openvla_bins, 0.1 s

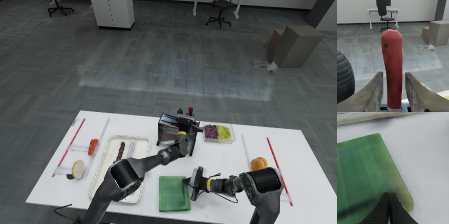R 84 355 841, -78 13 61, 36 -70 62, 0. L 111 20 837, 32 -66 67, 95 22 -24, 25. Camera 897, 3 -66 -75

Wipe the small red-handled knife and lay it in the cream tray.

128 128 128 127 128 128 0 128 128 128 128 128 128 0
